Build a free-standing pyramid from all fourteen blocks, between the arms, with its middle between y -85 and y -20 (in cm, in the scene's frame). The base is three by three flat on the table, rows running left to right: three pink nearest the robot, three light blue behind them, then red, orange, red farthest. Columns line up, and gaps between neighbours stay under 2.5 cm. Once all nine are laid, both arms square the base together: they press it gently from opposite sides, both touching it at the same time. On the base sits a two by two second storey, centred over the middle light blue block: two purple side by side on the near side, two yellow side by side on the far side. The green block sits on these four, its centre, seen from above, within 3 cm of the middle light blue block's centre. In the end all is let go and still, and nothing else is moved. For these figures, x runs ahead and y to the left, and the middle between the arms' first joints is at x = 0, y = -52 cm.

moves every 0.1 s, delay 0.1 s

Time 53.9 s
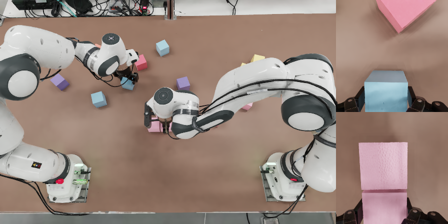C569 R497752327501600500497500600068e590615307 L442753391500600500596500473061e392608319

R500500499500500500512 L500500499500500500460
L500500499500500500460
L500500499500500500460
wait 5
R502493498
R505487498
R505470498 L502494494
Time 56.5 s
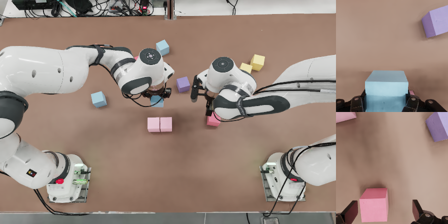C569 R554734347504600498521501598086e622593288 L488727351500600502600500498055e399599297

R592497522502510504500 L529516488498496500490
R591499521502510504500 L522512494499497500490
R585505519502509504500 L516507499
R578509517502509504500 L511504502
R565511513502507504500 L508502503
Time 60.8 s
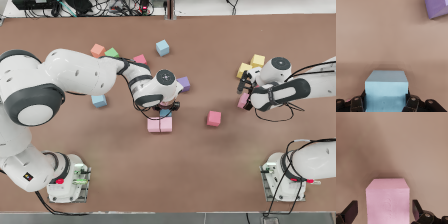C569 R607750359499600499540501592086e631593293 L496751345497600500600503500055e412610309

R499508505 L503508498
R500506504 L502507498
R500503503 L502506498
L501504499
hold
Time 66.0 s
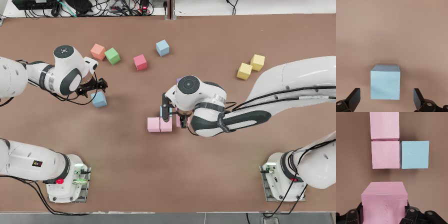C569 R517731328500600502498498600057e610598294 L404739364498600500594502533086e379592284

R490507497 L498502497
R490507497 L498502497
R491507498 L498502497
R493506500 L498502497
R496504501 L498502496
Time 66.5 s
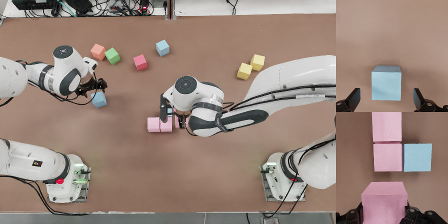C569 R516732327501600500498500600057e609599295 L404739364498600500595501532086e379592284

R499502502 L498501497
L499500498
R502498500
R502497500 L501498500
R502497500 L501498500
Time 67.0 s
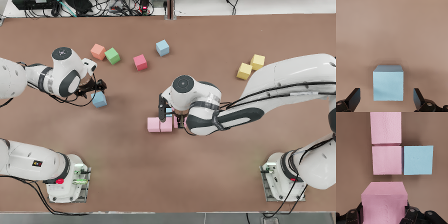C569 R514734327501600499498501600057e607600297 L403740364499600500595501531086e379592284

R502497500 L501498500
R502497500 L501498500
R502497500 L501498500
R502497500 L501498500
R502497500
R503498500
R503499500
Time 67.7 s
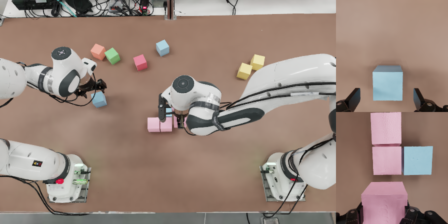C569 R514733327501600499498501600057e607600297 L403740364500600501595500531086e379592283

R503500499
R503501499
R503501499
R502501499
hold
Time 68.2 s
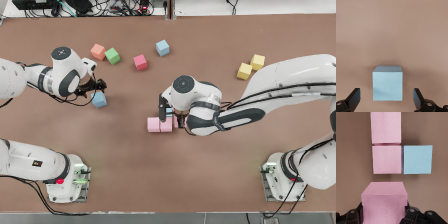C569 R515733327501600499498501600057e608600296 L403739364500600501595500531086e379592283

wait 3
R496505501 L500505500
R494510502 L501510502
R493524502 L501521502
R492538502 L501532503
R490548500 L501538504
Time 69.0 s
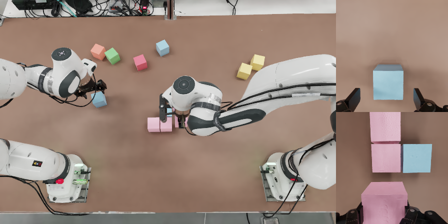C569 R516734328502600501497499600057e607600297 L403741363500600500595500531086e379592284

R487553498498501501490 L501541505
R486549498497501501490 L500535505
R485542499497501501490 L499529504
R486531500 L498520506
R487522501 L498514507
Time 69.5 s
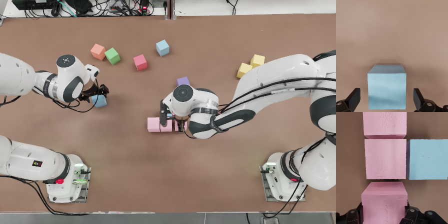C569 R515748327502600500497500600057e601605303 L404750362500600500595500531086e381594292

R488515501 L498510508
R488510501 L498509508
R489508501 L498509508
R489508501 L498509508
R489509501 L498509507
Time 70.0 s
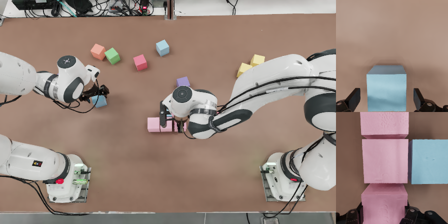C569 R515751327501600499497501600057e600607304 L404750362500600500595500530086e381594293

R490509501 L498508506
R490509501 L499505505
R493508501 L500502505
R495505501 L501500503
R498502501 L501498501
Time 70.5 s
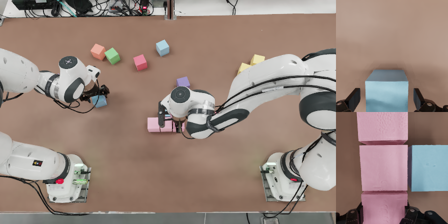C569 R512753327501600499498501600057e598609306 L403753363500600500595500531086e381595297

L500498499
L500498498
L500498498
R502500499 L500498498
R502500499 L500498498
R502500499 L500498498
R502500499 L500498498
R502500499 L500498498
R502500499 L500498498
R502500499500500500530 L500498498499500500460
R502500499500500500530 L500498498499500500460
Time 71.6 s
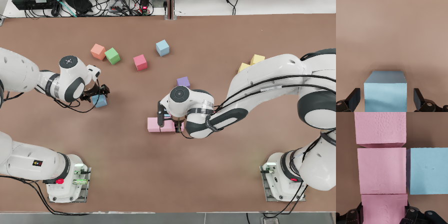C569 R512753328501600499498501600057e598609306 L403753364500600500595500531086e381595298

R502500499500500500530 L500498498499500500460
R501500499500500500523 L500498499500500500460
R500498500501500501511 L500498499500500500460
R499498501 L500498499500500500460
R500498501 L500498499500500500460
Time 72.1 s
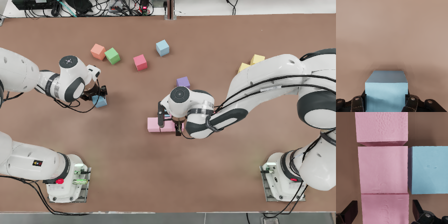C569 R512753327501600499498501600086e598609306 L403753364499600500595501531053e381595297

R501498501
R501498501
R501497501
R501497501
R501498500
R504491499
R506484498
R506467498
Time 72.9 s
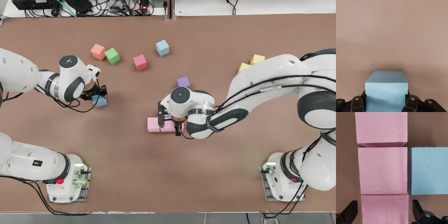C569 R512753327500600499498501600086e598609306 L403752364499600500595501531053e381595297

R505452498
R504446498 L504495497
R504445498497501499500 L507490494
R501458512497504501500 L519476491500502499490
R498470525496507503500 L530463489500503499490
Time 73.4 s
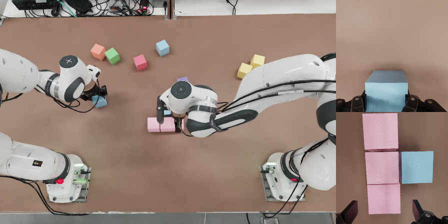C569 R511738329499600503500497600086e604603300 L404752363499600500595501531053e381595295

R493485546496511506500 L546451488500506499490
R488495563495515509500 L556442488501507500490
R483500577496519512500 L565443489501508500490
R477504585497521513500 L571447490501507500490
R473508587497522514500 L573459490501507500490
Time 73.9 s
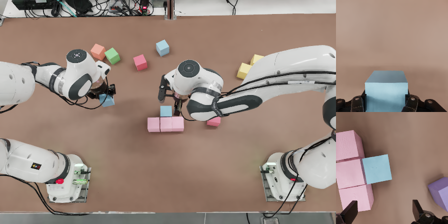C569 R511730347492600506515495599086e608601301 L419737358499600499597501524053e381591280

R470510587498523514500 L574469490500507499490
R469510587499523514500 L574484490499507499490
R470510589500523514500 L575495490498507499490
R471509590501523513500 L575507491498507500490
R471509592502523513500 L576517492497507500490
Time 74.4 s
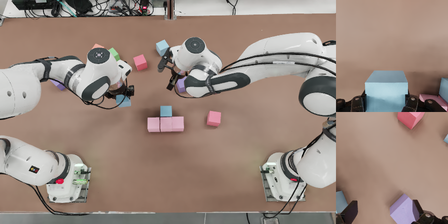C569 R505730383477596516545496589086e604610314 L447723350500600503599500512053e383591273

R471509594503523512500 L570525495497507500490
R471510594504523512500 L565529499497506500490
R470513595506523511500 L556528503497505500490
R470515596507523510500 L550526505498504499490
R472520592507522509500 L540521507499503499490
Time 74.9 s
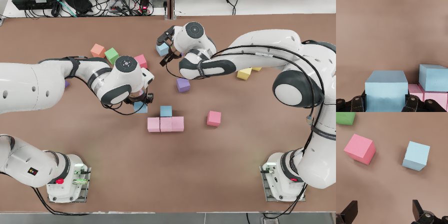C569 R499729417470590531570499571086e597624324 L467727344499600501600501504053e390593283

R473524589508520508500 L532517508
R476528577507517506500 L524513509
R479530567506514505500 L518510510
R484527550504510503500 L515509510
R488522537503508502500 L514509510
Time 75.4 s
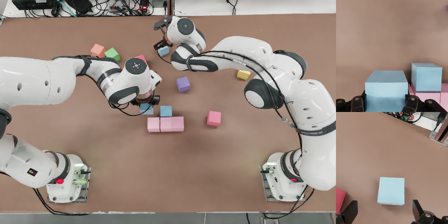C569 R492734443472584546585499553086e587645331 L473730344498600501600502502053e393595289

R493516524501505501500 L514509510
R496512515500503501500 L514509509
R499510509 L512509508
R502510506 L509509504
R504511505497502499500 L505508502
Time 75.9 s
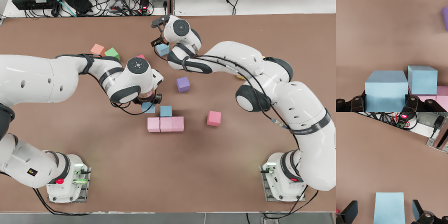C569 R489736450471581550587499550086e585657333 L476731346499600502600501502053e395596291

R504512504497502499500 L501504501
R503511504
R501507504 L497497500
R500504503 L497496500
R500500502 L497496499
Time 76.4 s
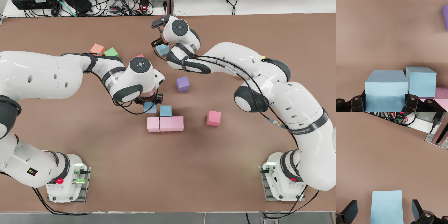C569 R490739451474583549587499548086e585659334 L477733346500600500600500502053e396597294

R500497501 L497496499
R500497500 L497496499
R501498499 L497497499
L496497500
R501500498 L496497499
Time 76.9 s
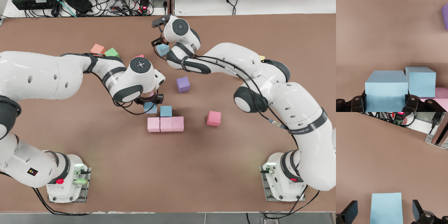C569 R490738452473583549588500548086e585661334 L477733346500600500600500502053e396597294

R501500498 L496498499
R500500498 L496500498
R500500498 L496501498
R500500498 L496501498
R500500498 L497501499
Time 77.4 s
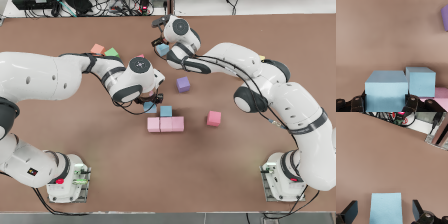C569 R490738452473583549588500548086e585661334 L477732346500600501600500502053e396597293

R500500498 L499500499
R500500498
R501500498
hold
hold
